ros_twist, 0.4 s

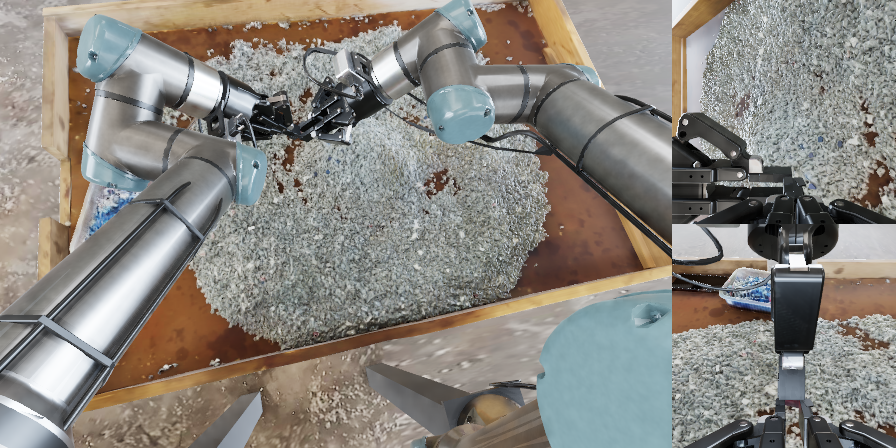R 611 -51 159, 1 71 -71, 100 -1 0, 15. L 611 -26 167, 0 -71 -71, 1 71 -71, 2. Camera 252 19 730, 28 -14 -95, -20 -98 9

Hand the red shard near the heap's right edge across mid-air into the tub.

right_twist: {linear: {x: 0.000, y: 0.000, z: 0.000}, angular: {x: 0.00, y: 0.00, z: 0.00}}
right_gripper: {position: 0.034}
left_twist: {linear: {x: 0.000, y: 0.000, z: 0.000}, angular: {x: 0.00, y: 0.00, z: 0.00}}
left_gripper: {position: 0.000}
